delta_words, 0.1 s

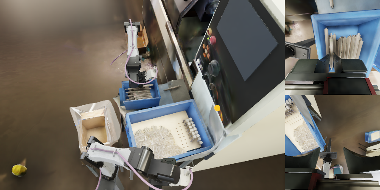R 76 913 153, 45 89 -7, -12 -1 -99, 87. L -9 1132 783, 45 89 8, 11 4 -99, 12. Camera 1223, 0 85 53, 100 0 0

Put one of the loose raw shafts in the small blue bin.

R right 0 L right 4 up 4 near 3 tipnear 1 tipright 1 close 12
